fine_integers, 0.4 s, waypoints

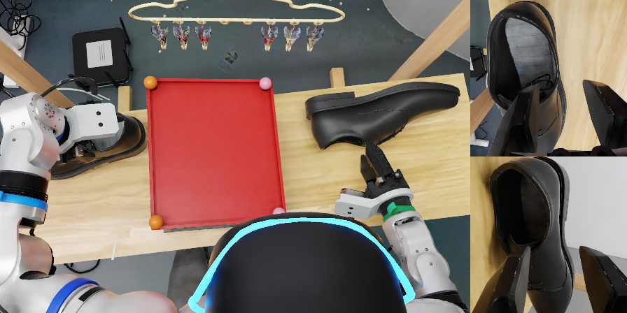R 248 -197 97, 91 21 -36, 35 8 93, 41. L 270 287 128, 3 -14 -99, -98 -21 0, 39. Camera 96 43 794, 22 -1 -98, -3 -100 0
24815,-19681,9721,13268,16682,11459,4084,27037,28729,12756,23719,-19073,1664,3855

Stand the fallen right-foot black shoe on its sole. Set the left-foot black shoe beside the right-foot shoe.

25479,-18481,9334,11996,16763,11225,4046,27156,28833,12677,23590,-19141,1542,3848
